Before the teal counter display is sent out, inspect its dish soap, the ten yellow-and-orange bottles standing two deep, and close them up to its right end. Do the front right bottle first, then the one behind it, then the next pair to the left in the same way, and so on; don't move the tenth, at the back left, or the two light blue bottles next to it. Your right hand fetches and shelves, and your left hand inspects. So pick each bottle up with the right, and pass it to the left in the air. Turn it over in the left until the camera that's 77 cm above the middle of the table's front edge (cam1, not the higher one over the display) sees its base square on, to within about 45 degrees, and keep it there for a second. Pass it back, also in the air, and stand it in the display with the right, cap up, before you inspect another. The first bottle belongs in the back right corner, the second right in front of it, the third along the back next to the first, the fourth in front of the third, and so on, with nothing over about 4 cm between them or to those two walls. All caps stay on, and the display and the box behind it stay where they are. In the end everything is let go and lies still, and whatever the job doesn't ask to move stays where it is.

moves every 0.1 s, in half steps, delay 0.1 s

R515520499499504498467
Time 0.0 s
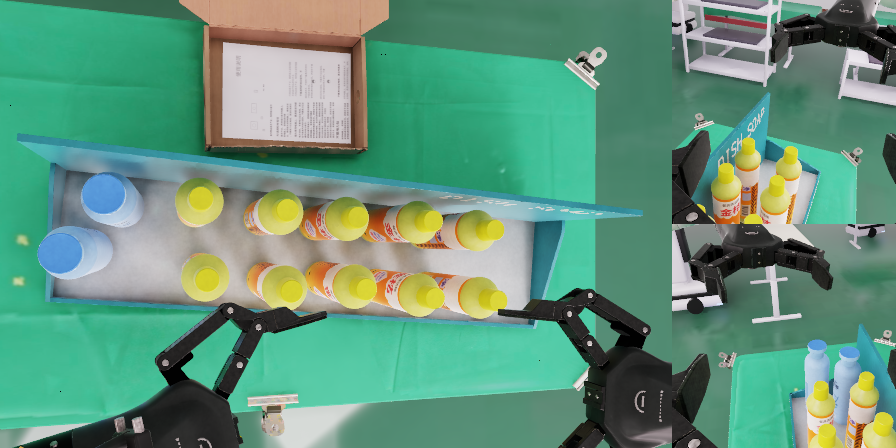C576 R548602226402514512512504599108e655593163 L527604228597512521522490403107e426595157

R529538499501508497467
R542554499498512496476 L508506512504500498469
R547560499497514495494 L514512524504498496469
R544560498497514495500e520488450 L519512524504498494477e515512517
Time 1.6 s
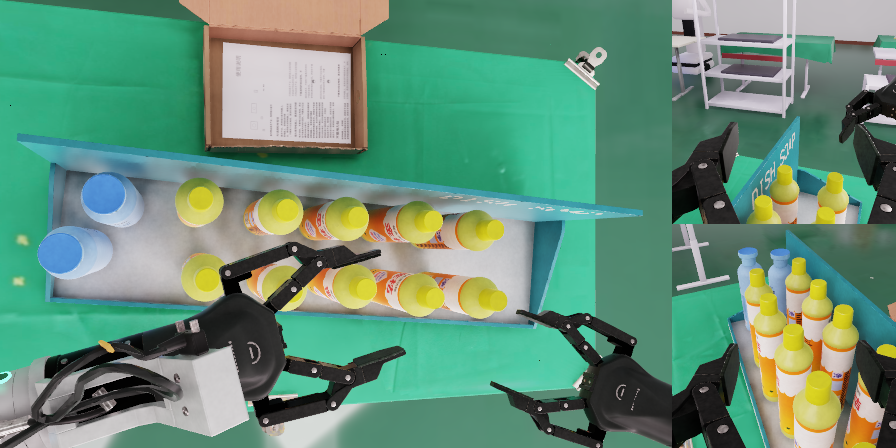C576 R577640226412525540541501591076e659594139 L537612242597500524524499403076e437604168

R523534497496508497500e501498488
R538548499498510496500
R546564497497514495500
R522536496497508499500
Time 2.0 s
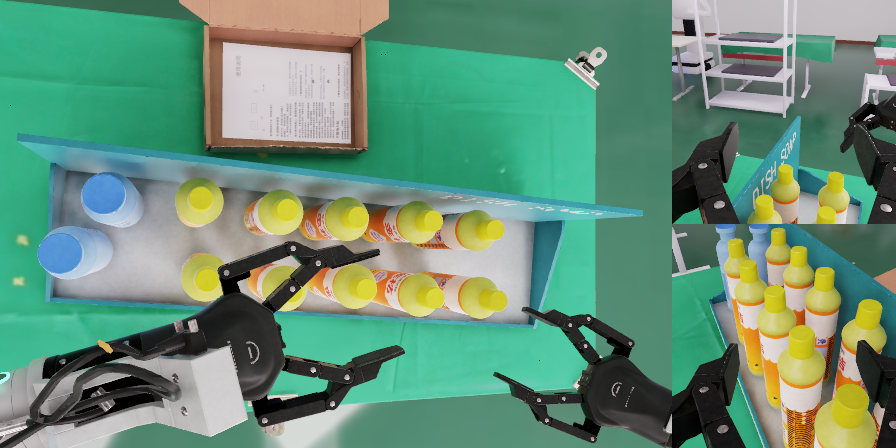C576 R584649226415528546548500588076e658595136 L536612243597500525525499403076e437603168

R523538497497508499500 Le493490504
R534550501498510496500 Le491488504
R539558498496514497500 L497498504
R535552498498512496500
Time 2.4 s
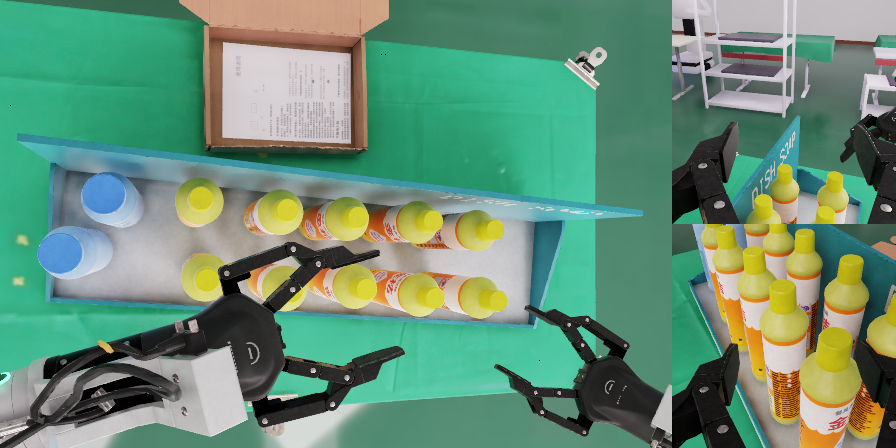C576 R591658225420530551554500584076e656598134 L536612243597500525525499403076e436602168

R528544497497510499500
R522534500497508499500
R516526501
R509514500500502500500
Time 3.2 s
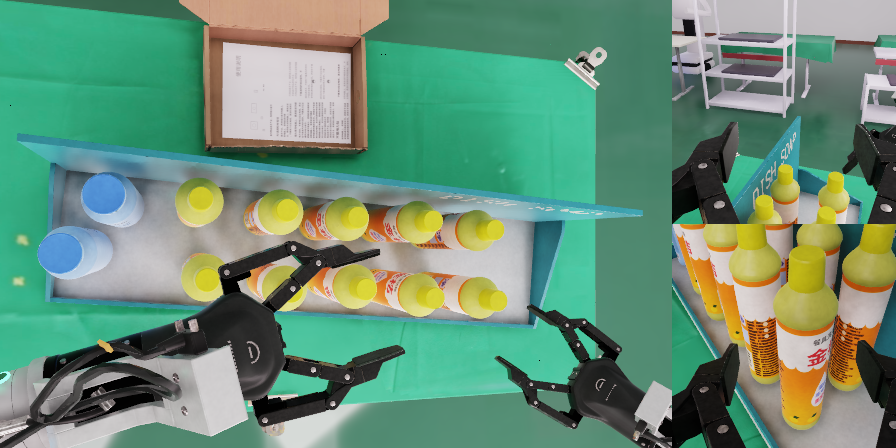C576 R599670225425533557561500579076e653602136 L536612243597500525525499403076e435602168

R506512499 Le493488504
R507512501500502500500 L496498502
R504508504500504500500e500500500
R503506501
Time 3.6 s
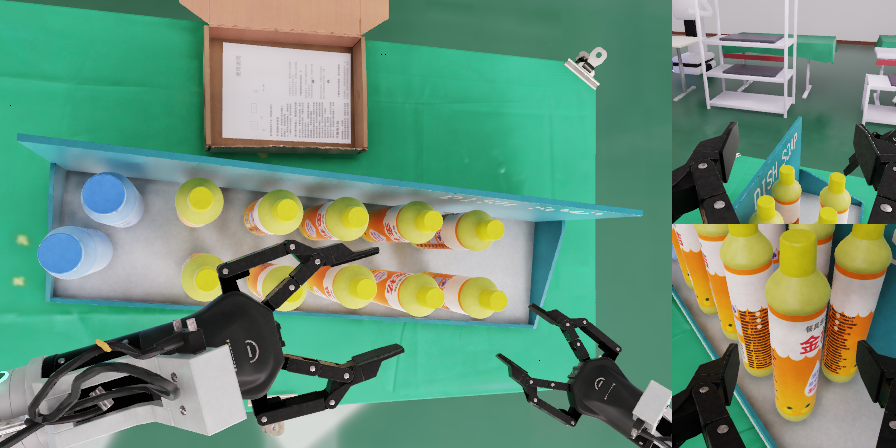C576 R600672225426533559562500578076e653603136 L536612243597500525525499403076e435601168

R503504496
hold
hold
hold
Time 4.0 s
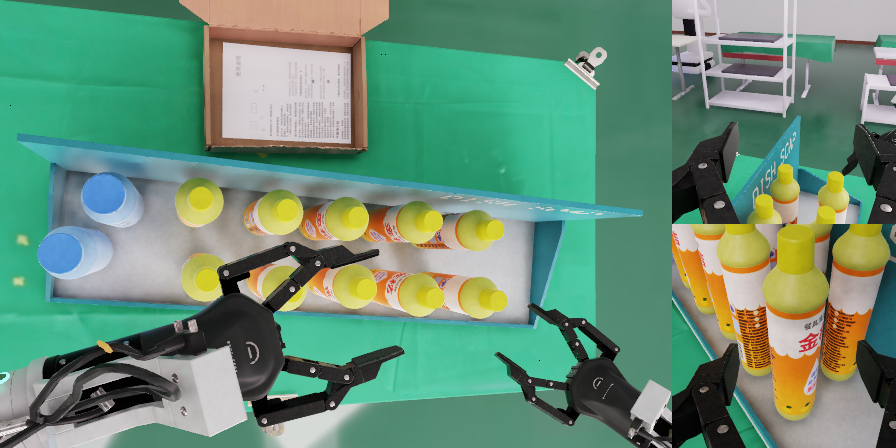C576 R601673225427533559563500578076e653603136 L536612242597500525525499403076e434601168

R482516518
R462532532
R465522529
R462516532
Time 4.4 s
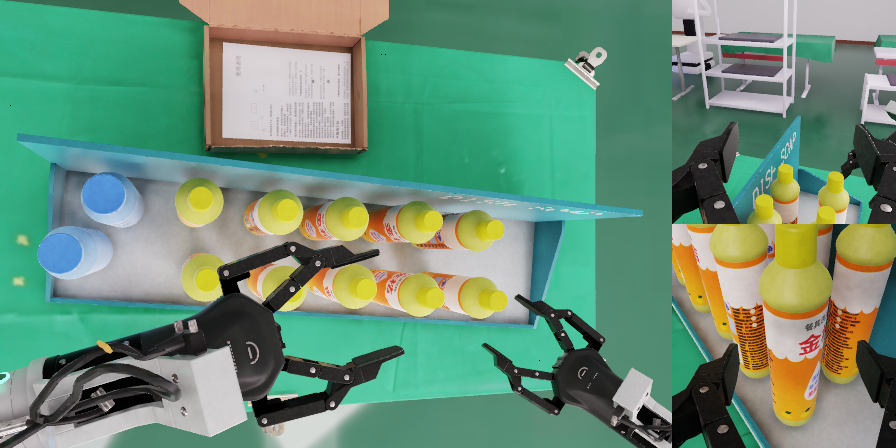C576 R597677228427534559563500578076e651605138 L536612243597500525525499403076e434601168

R453520541
R460510531
R464504527
R463508529
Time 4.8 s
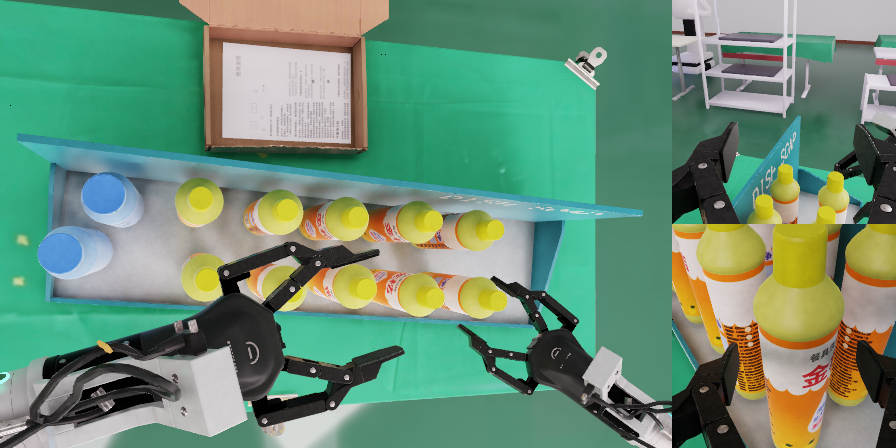C576 R590680234427534559563500578076e647608141 L536612242597500525525499403076e434601168

R469504522
R485502510
R496500504500500500460
R496500502500500500460
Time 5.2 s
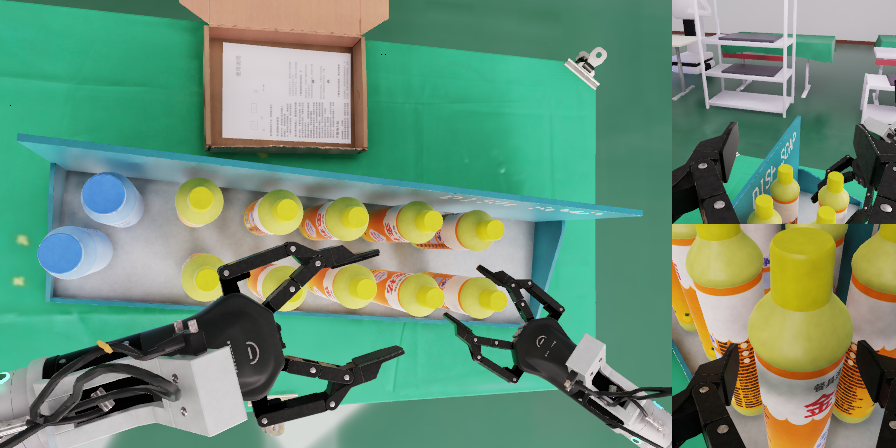C576 R586680238427534560563500578070e646610142 L536612242597500525525499403076e434601168

R498500501500500500468
R498502501500500500484
R500502500500500500485
R500502500500500500485
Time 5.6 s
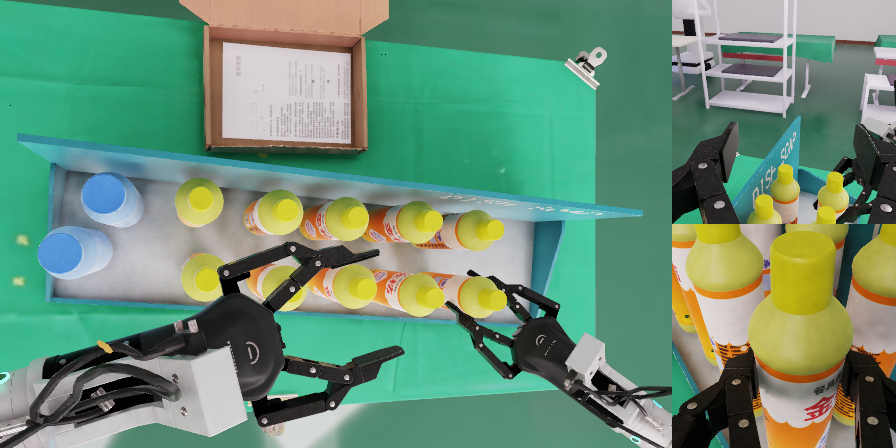C576 R585680238427533560563500578048e646610142 L536612242597500525525499403076e434601168

R497502499500500500486
R497478499
R500456500
R504420498
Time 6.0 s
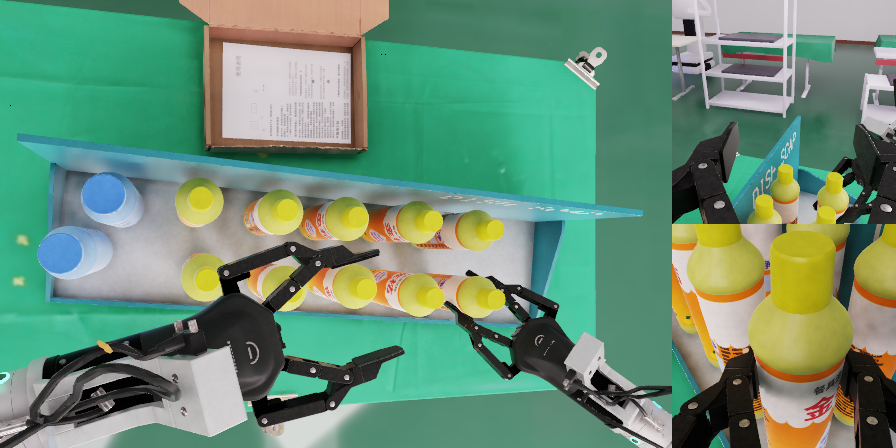C576 R584679238427534559563501578047e648608140 L536612242597500525525499403076e434601168

R506398504502498499490
R504388503502492499490
R504388504501488497490
R502384513501486497490
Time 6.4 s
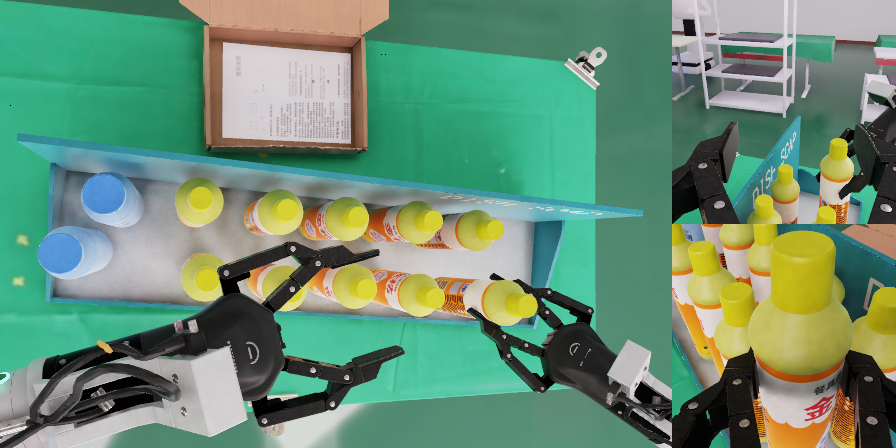C576 R584661238425535557561502579047e657597135 L536612242597500525525499403076e434601168

R497380517503484496490
R490380521505482497490
R482378522505480497490
R469382527504480498490
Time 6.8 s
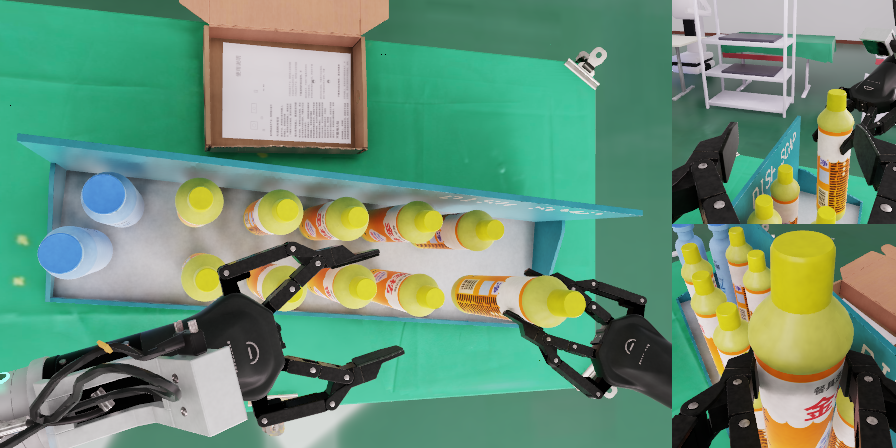C576 R583640240420537548552502585047e664584142 L536612242597500525525499403076e434601168

R459382534506478499490
R438392533509478500490
R419400534510478502490
R413420519509480504490
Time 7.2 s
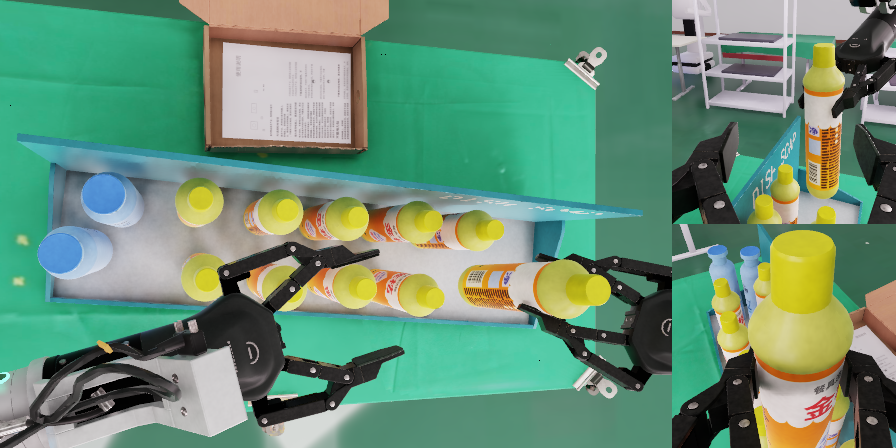C576 R574623244415538535539503592047e664579155 L536612242597500525525499403076e434601168

R419436513509484504490
R428452507504488504490
R435460503504488504490
R444464503504490504490
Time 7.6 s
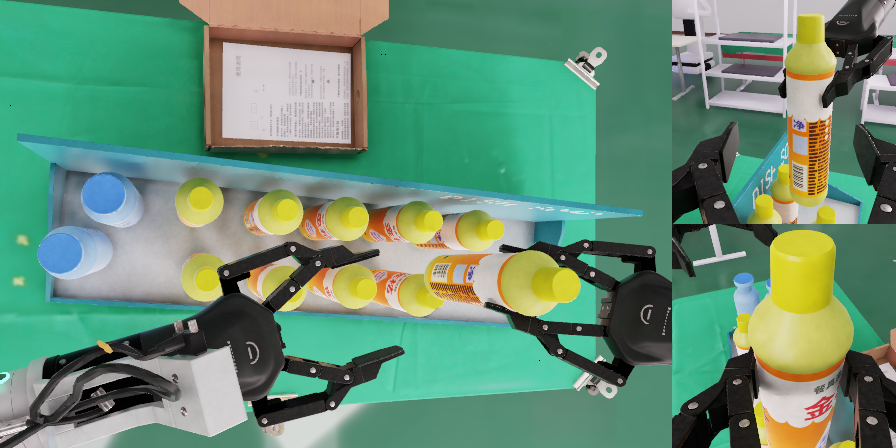C576 R559615246411537527530501595047e660581167 L536612242597500525525499403076e434601168

R453470503504492503490
R461474502504494503490
R477476503
R480480501
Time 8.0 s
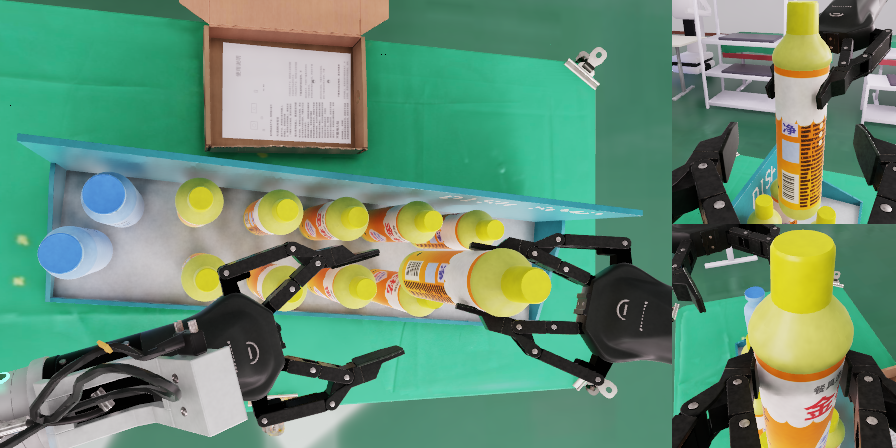C576 R551612246410536524525500597047e658582172 L536612242597500525525499403076e434601168

R481482503502498504490
R480482501
R480482501502496504490
R480482501
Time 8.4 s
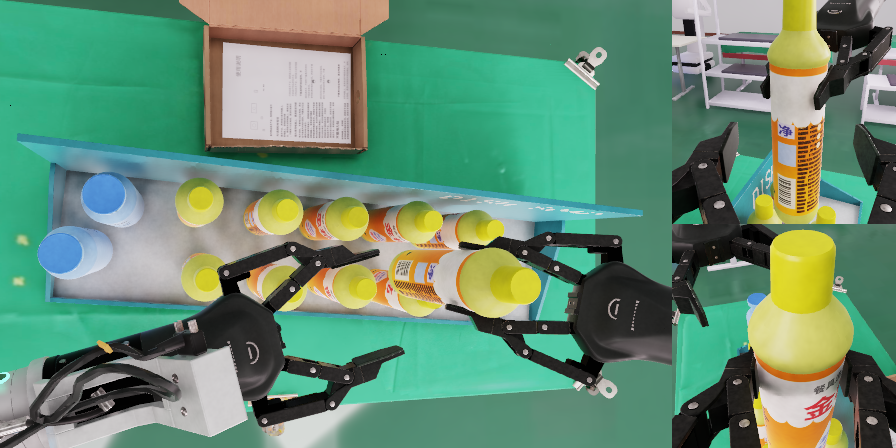C576 R548611246409535523524500597047e656582174 L536612242597500525525499403076e434601168

R480482501
R482482500501496502490
R489484501
R495484503
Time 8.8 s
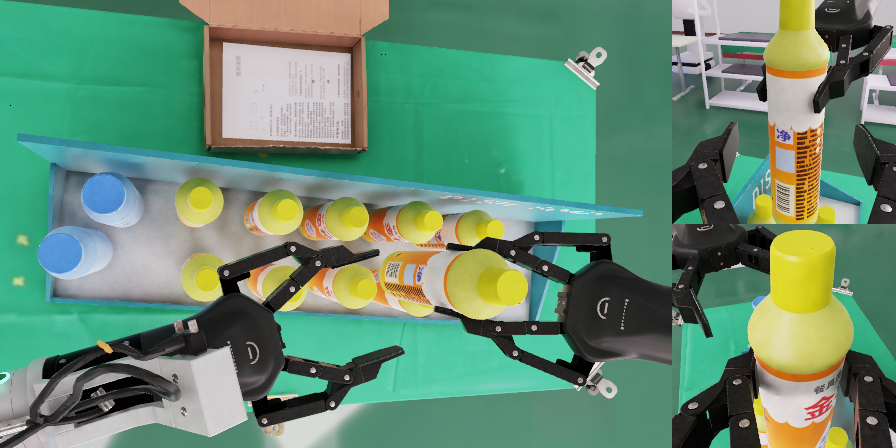C576 R546610246409535521522500597047e655582176 L536612242597500525525499403076e434601168

R496486500
R496486500
R497486499
R498488501
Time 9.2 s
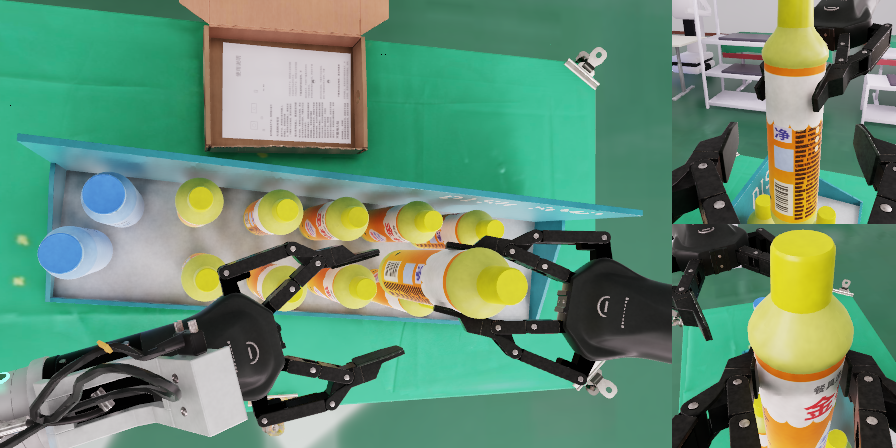C576 R545610246409535521522500598047e655582176 L536612242597500525525499403076e434601168

R498490501
R498492501
R498494501
hold
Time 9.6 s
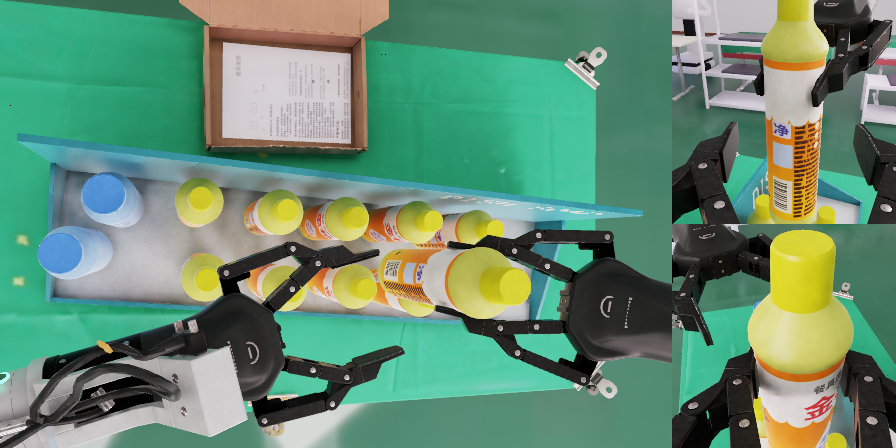C576 R545609246408534521522500598047e655582177 L536612242597500525525499403076e434601168

hold
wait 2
L519524506
L537546511
L534536505
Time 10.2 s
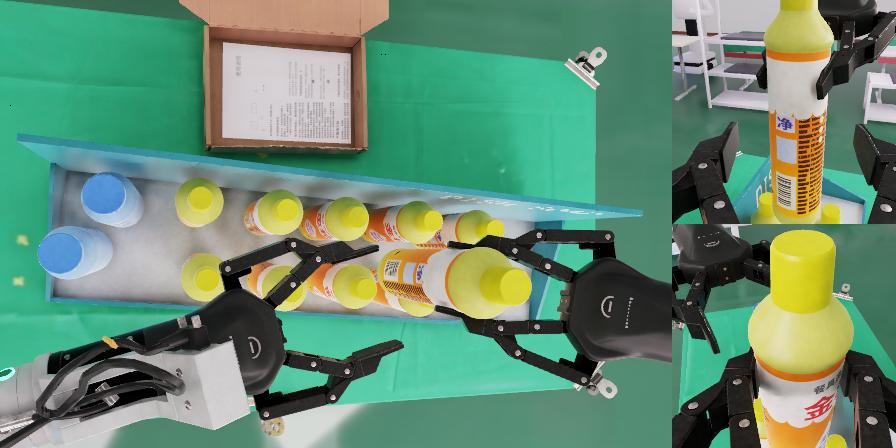C576 R545609246408534521522500598047e655582177 L538615244597500525525500403076e436602169

L546520506
L560520513
L547514505
L542506504
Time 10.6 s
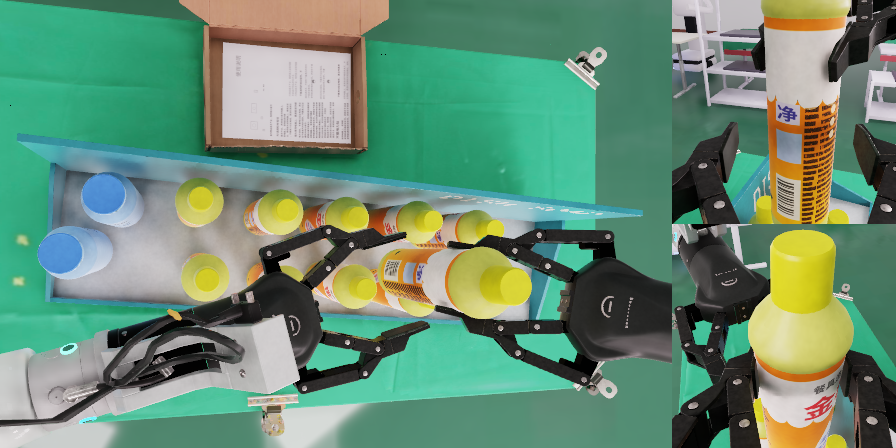C576 R545609246408534521522500598047e655582177 L547620246597500525525499403076e441605171

L546504511
L538502504
L521498501
L509500500500502500460
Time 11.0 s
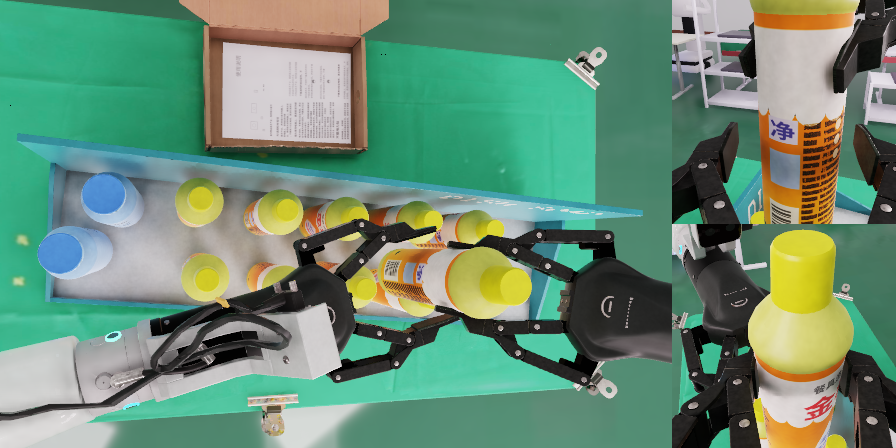C576 R545609246408534521522500598047e655582177 L553621247597500525525499403076e444607173

L505500497500502500460
L504498498500500500467
L503500501500500500484
R498502496 L500500500500500500486
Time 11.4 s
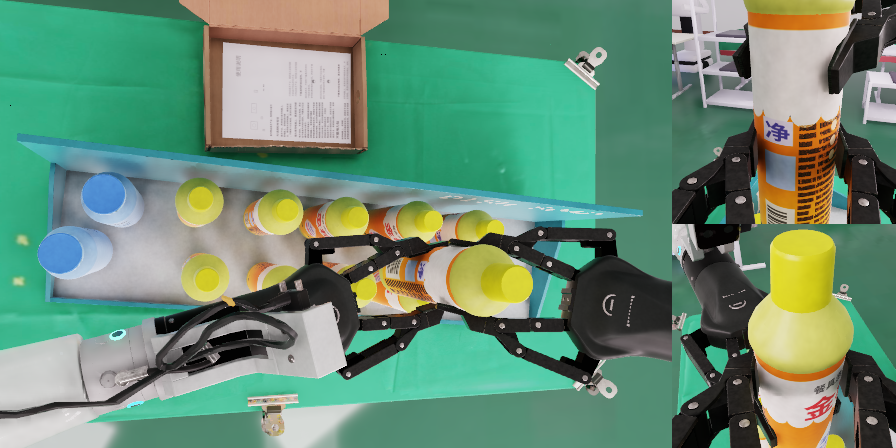C576 R545608247408534521522500597047e655582177 L554621247597500524524499403047e445607173

R498502496 L502500499500500500487
R498502496 L502500499500500500487
R498502496 L500500500
R500502496500500500526
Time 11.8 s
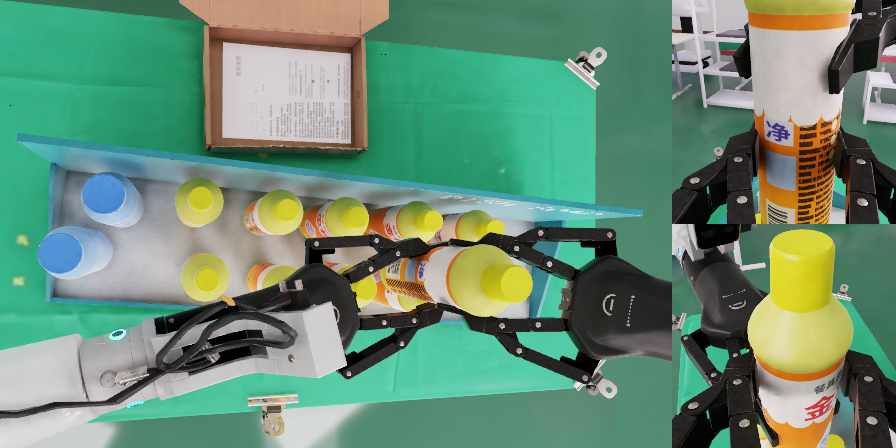C576 R545608247408534521522500597047e655582177 L554621247597500524524499403045e445607173

R502502495500500500526
R509502496500500500519
R520512499499502498506 L503490501
R547514495 L503490501
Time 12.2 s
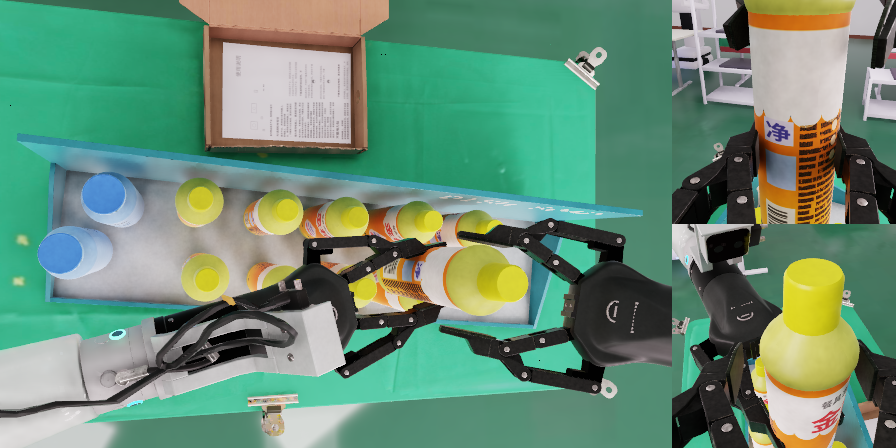C576 R545606246408532520522500598071e655582176 L554622247597501524524499403045e445607173

R571516489 L502492499
R554516496 L500494500
R554512496496502491500
R564510493496500488500
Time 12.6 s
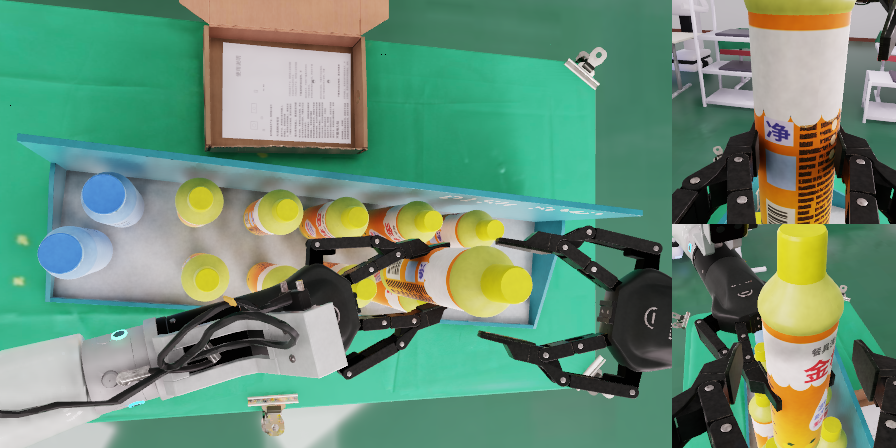C576 R554607244408533520522500598072e658580173 L554621247597501524524499403045e445607173

R570506501498502487500
R546508502499502489500
R538506504496502479500 L500500500471500492490
R538506501494502470500e509434518 L500500500446500486490
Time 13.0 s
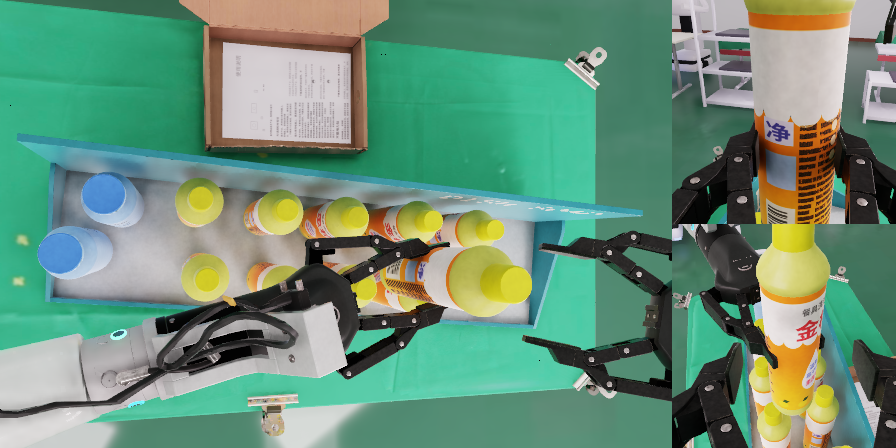C576 R564607243410540520522501598072e659574174 L554621247597500524524494403045e445607174

R532496506498500474500e508438516 L500502500460500491490
R531494509498502470500 L497502504442500486490
R530500505495504462500 L498502501406500477490
R517496503496500460500 L498502501398500475490
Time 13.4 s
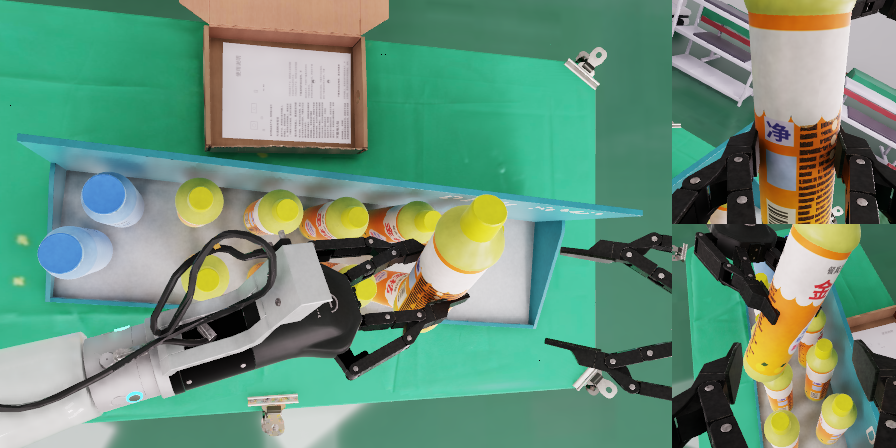C576 R569607242421559517523502597072e659563178 L554621247597500524520448417045e444606174

R511498504496500460500 L496500502399498477490
R502498504496498460500e461412551 L496502504397500477490
R497498504496500460500e452404548 L495500503399500477490
R496492506497502462500 L496498504401498476490
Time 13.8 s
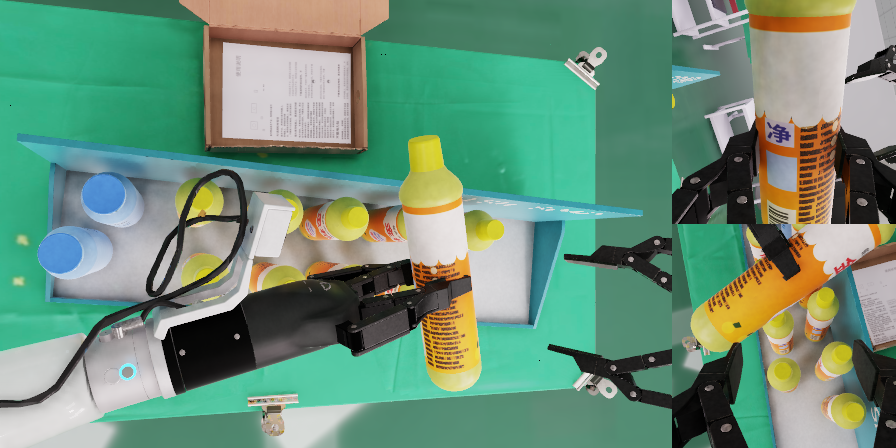C576 R571608241440579513525503597072e652548189 L555622247597500524505402482045e442603175

R493496504497498463500 L496498502400500474490
R495500503497498468500 L496504500398500475490
R495498503497500472500 L498500501399500477490
R498498505498500483500 L498498501414500480490
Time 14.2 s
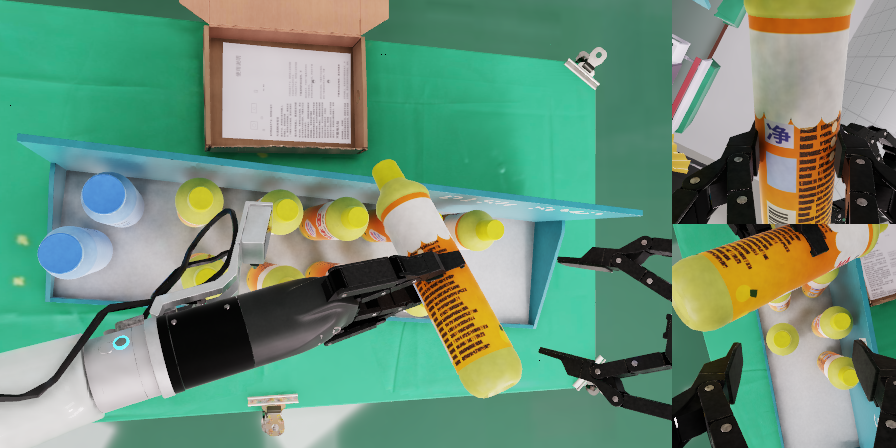C576 R569608240460591509525501597072e641532196 L555622246597500524486419557045e440601177

R501500506501500493500 L495500503428500482490
R507504505e500482491 L496500502462500492490
R507504505e502484490 L499500498493500499490
R510500511
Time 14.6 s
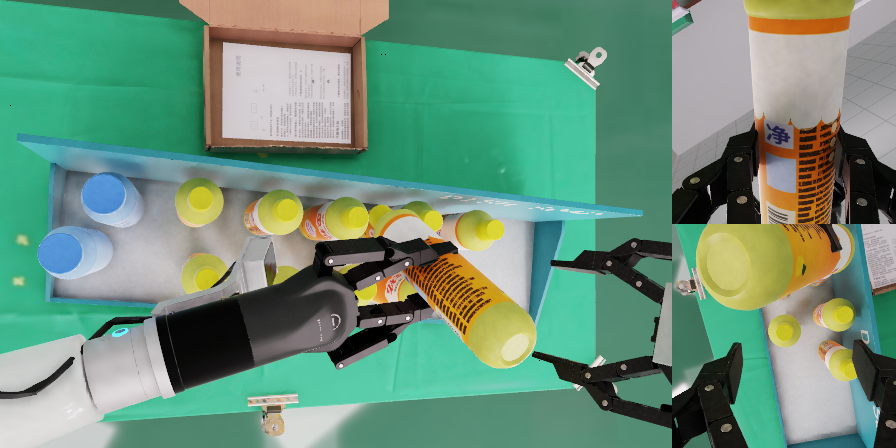C576 R568607239464593508525501597072e636526197 L554621247597500524479451585045e439598177

R509500509 L499504498
R508504503 L499504498
R504502503 L497504499
hold
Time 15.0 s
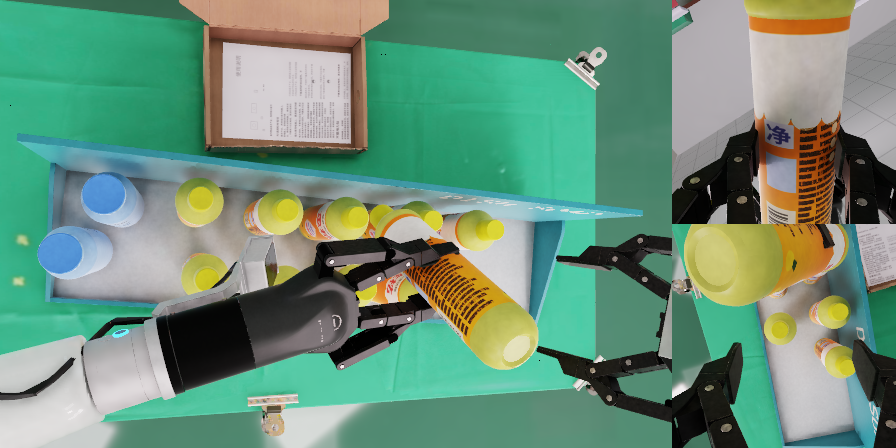C576 R569607240465593509525500597072e637526197 L554621247597500524479451584045e439598177

hold
hold
hold
hold
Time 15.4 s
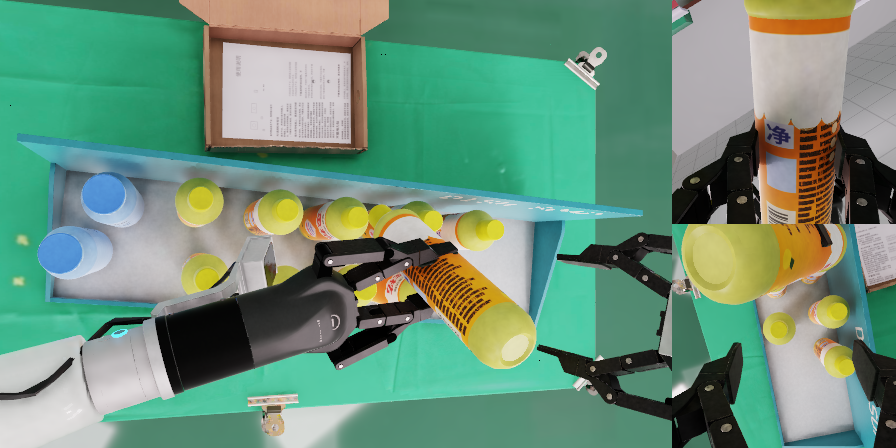C576 R569607240465593509526500597072e637526197 L554622247597500524479451584045e439599177

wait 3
L500500500531500509490
L500500500562500516490
R499500498 L502500499584500521490
R497498499500502500500e498474487 L504502496597502525490
R495494498499506498500e492462484 L506502495599502524490
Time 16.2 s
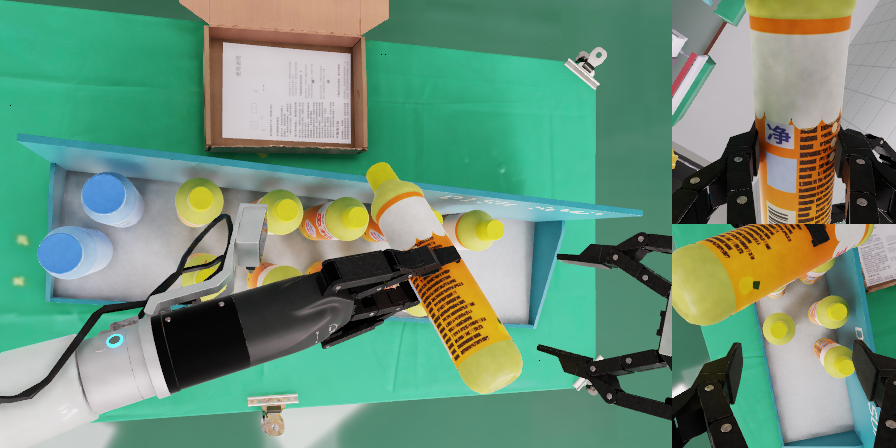C576 R569608240465593509526500597072e636525196 L553622247597501525489413547045e440600176

R494484501501510497500 L505500497601502523490
R486480498500510496500 L505502497601500523490
R484480495499512494500 L506500495602500525490
R483480493499514494500e468450489 L506502495595502524490
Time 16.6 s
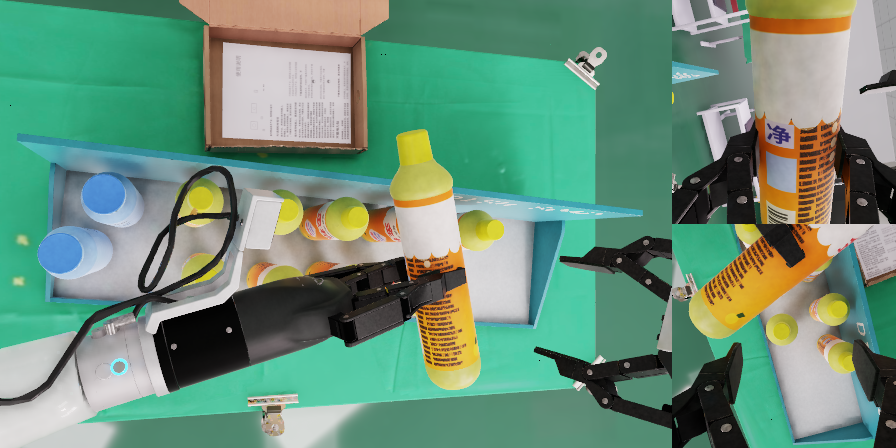C576 R567605240468594511534501594072e634518194 L553621248597500525508405470045e442603175

R486482494499512494500e471450486 L505502497584502521490
R488482499500508496500 L506500499558500514490
R488486499500506496500 L507500496551500513490
R492490497498508496500 L505500497561500514490
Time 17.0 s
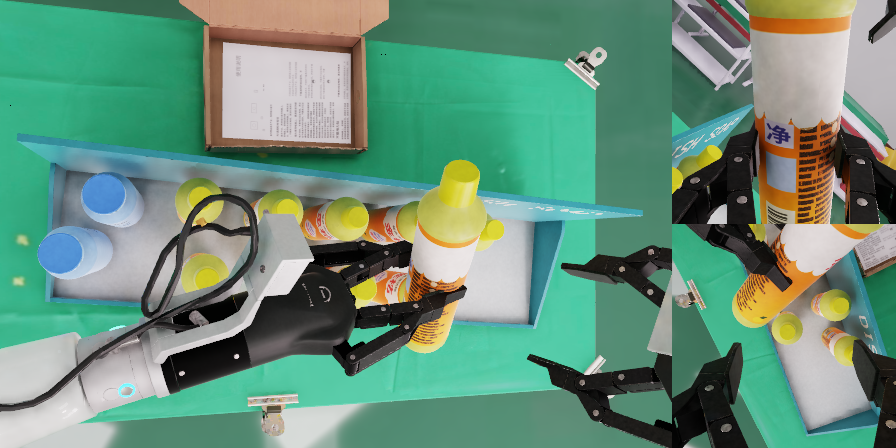C576 R564602239472595513542500591072e629511193 L553621247597501524520439424045e443605174

R491490496498508496500 L504500500563500515490
R496492496499506498500e484478490 L505500497540502509490
R496494496501504497500e484478490 L505500497543502510490
R493490499501506497500 L504498500563500515490
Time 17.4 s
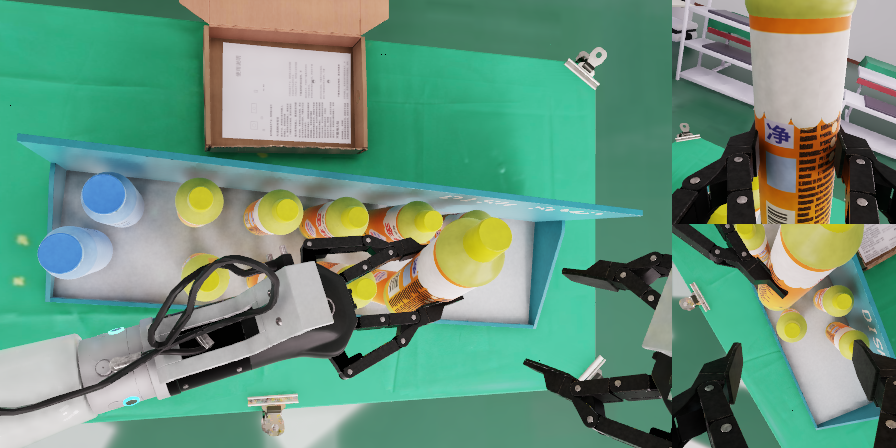C576 R563600238474596513547501588072e626508192 L553622247597501524524476406045e444607174

R495494498 L504496500538500508490
L505500497507500501490
L504498500
hold
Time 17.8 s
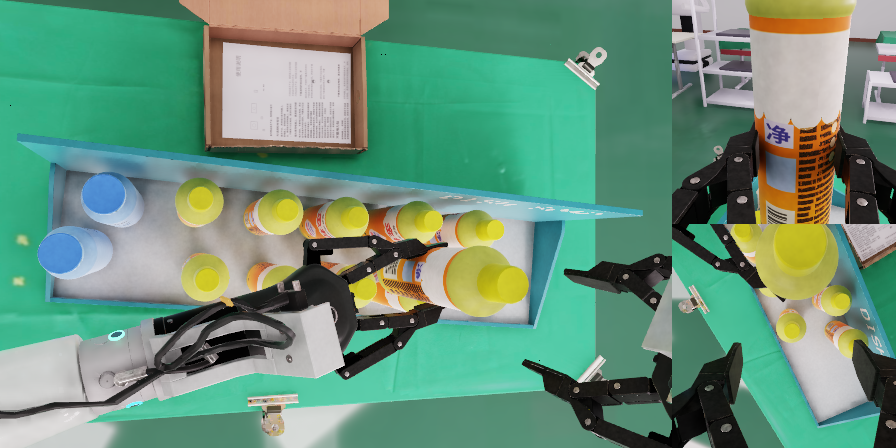C576 R562599238475596514548500588072e625506191 L554621247597500524524499403045e445607173

hold
hold
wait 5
R483520511
R468540521
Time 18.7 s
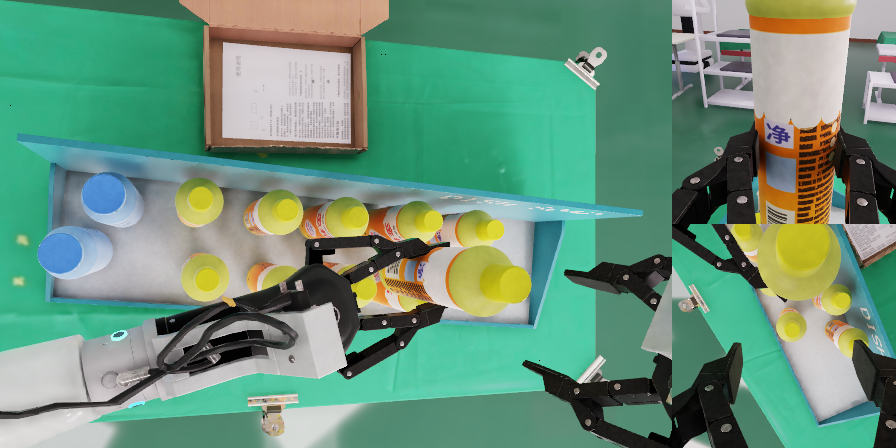C576 R562599239475596514549500587072e624506192 L554621247597500525525499403045e445608173

R455546522
R452538524
R452524524
R456516520
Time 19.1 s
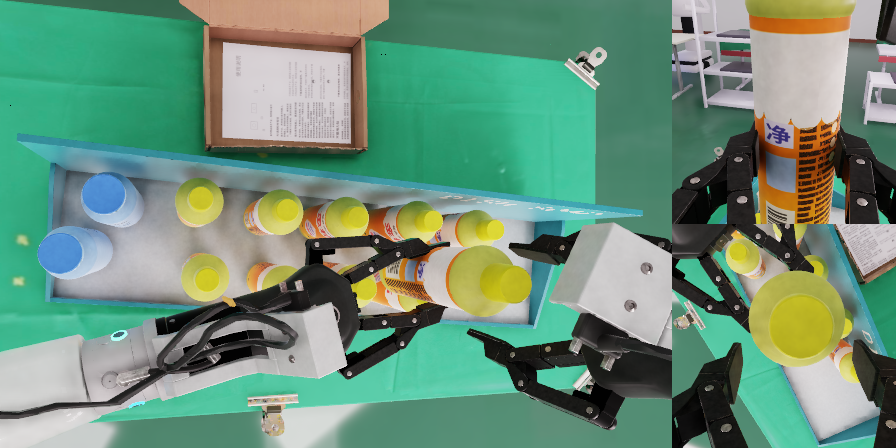C576 R553606244475596514549500587072e618509197 L554621247597500525525499403045e445608173

R472510512
R487506504
R495502503500500500461
R497502499500500500461
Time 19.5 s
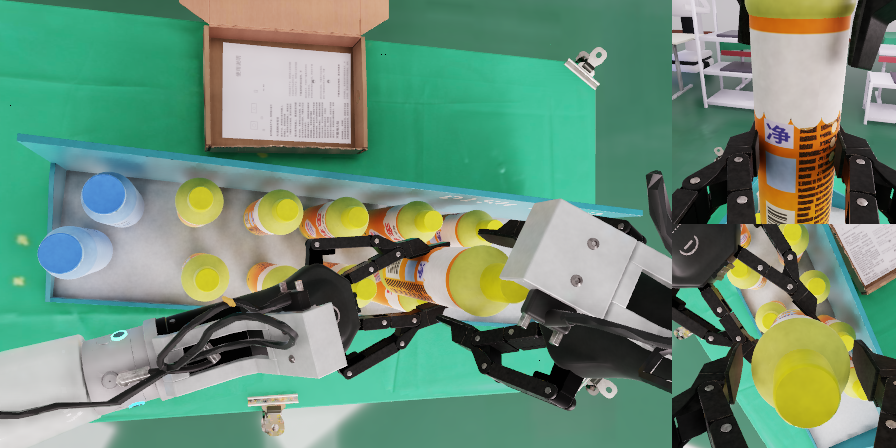C576 R549608246475596514549500587066e613510199 L554621247597500525525499403045e445608173

R499502498500500500472
R497500499500500500483
R498500501500498500483
R500500500500498500484
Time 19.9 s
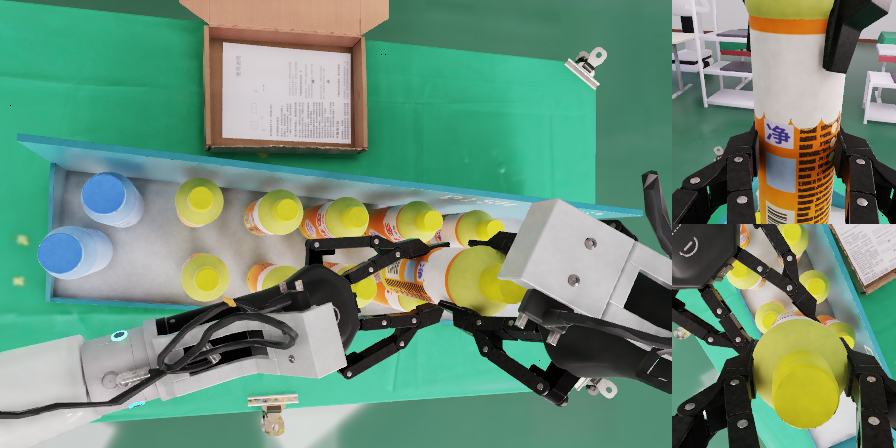C576 R548608246475596514549500587049e612510199 L554621247597500525525499403045e445608173

hold
L499500498500500500532
L497500499500500500532
L488504499500500500524
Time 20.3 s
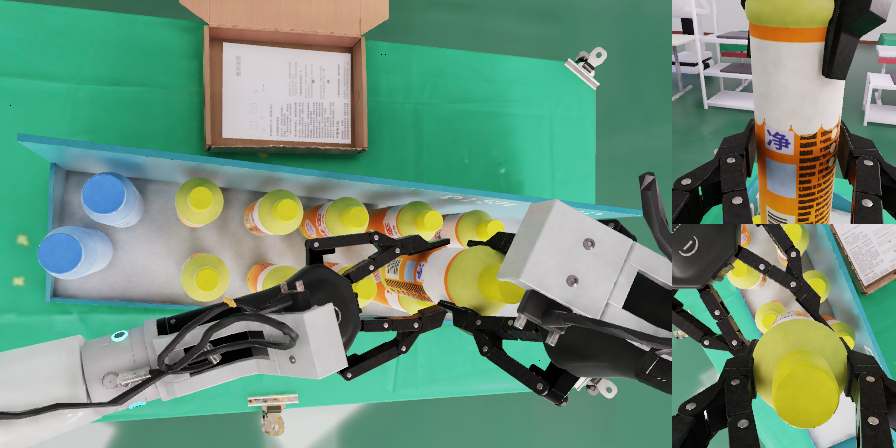C576 R549608246476596514548500588049e612510200 L554620247597499524524499403060e445608173

R497496504 L481514498499500503507
R518498505500504500490 L457508490
R536502505 L433506486
R539502503 L437512491
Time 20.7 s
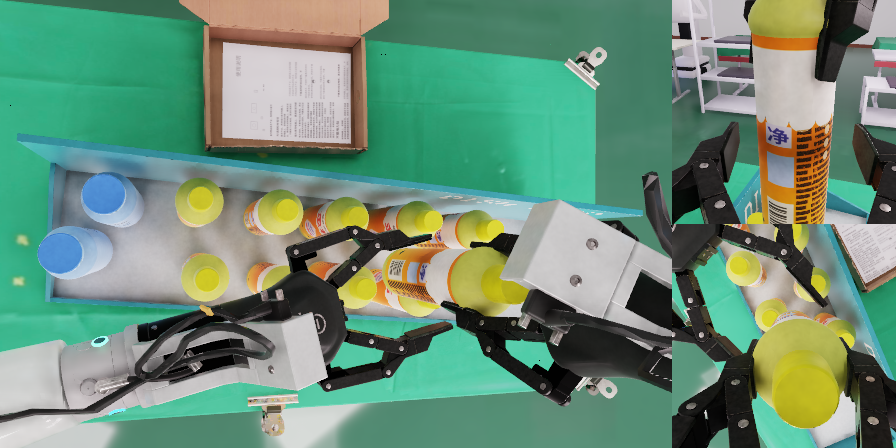C576 R551609246476596513549500587049e614510199 L549619245597498524524499403075e443606173

R549502505501506502490 L447490493
R563504505501508502490 L451464491
R571506507500508500490 L446454491
R571506507500508500490 L464482495
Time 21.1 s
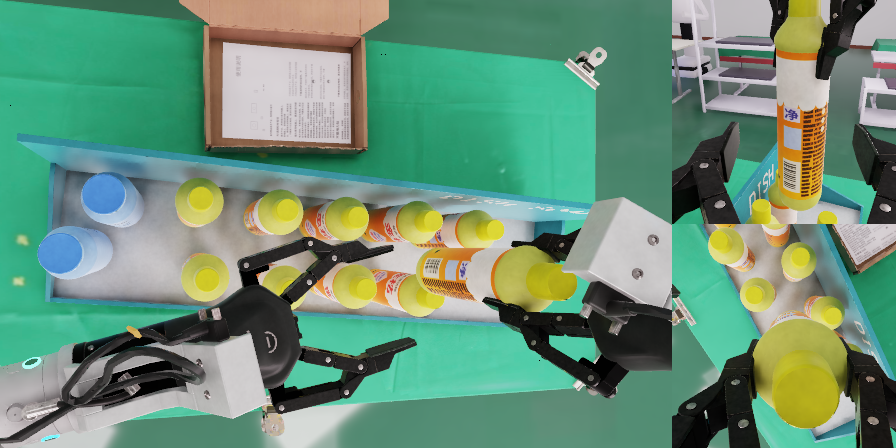C576 R561610247476596514551500586049e622512197 L539613243597498524524499403075e438603170

R572508505501508502490 L483504502
R576508505501508502490 L494510501
R547502504500506500490 L496510500
R544504503500508500490 L496510500
